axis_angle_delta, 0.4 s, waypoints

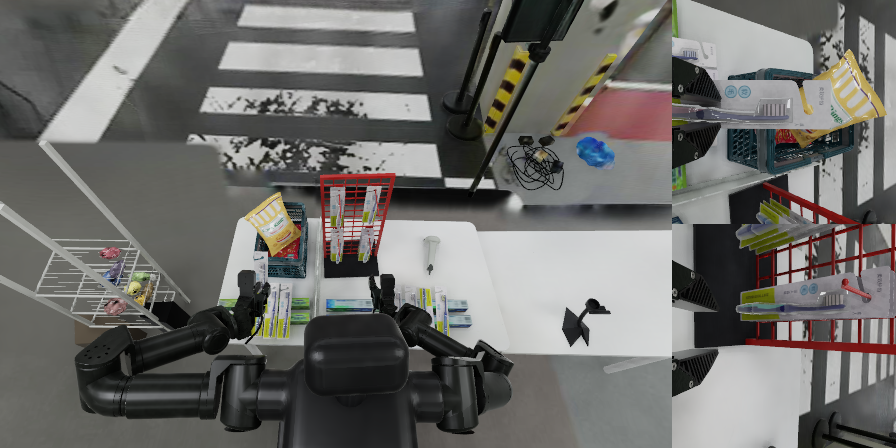R 487 -144 142, 84 3 -54, 3 -100 -1, 36. L 384 293 284, 73 -3 -68, -3 -100 0, 21. Camera -89 33 1429, 54 0 -84, 1 -100 1

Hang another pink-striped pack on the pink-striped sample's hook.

right position: -6.7 -4.8 -0.9; rotation: -0.03 1.00 -0.04 24.7; gripper: 3.7
left position: 2.4 -12.9 8.2; rotation: -0.10 -0.99 -0.09 21.7; gripper: 1.3
